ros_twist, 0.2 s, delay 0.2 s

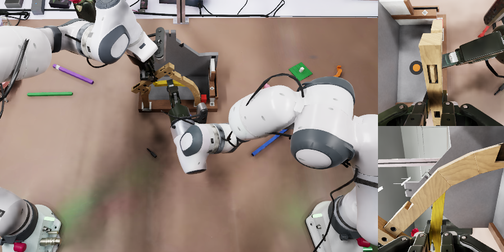R 468 50 185, 97 25 1, 1 0 -100, 16. L 476 109 226, -1 -26 -97, -100 2 0, 19. Camera -188 0 1147, 45 -2 -89, -1 -100 1

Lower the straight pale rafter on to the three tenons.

right_twist: {linear: {x: 0.000, y: 0.000, z: 0.000}, angular: {x: 0.00, y: 0.00, z: 0.00}}
right_gripper: {position: 0.000}
left_twist: {linear: {x: -0.002, y: -0.012, z: -0.012}, angular: {x: 0.00, y: 0.00, z: 0.00}}
left_gripper: {position: 0.000}
